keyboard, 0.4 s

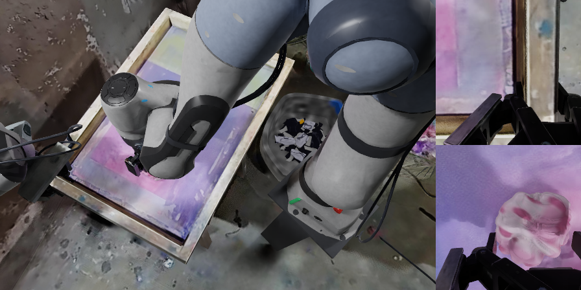R -170 816 304, 0 100 0, -56 0 -83, 88. L -411 832 226, 19 98 -10, -47 0 -88, 40. Camera 1624, 0 92 38, 100 0 0

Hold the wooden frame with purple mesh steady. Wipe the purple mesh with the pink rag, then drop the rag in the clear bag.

R> f12 q1 L> f1 w1 x40
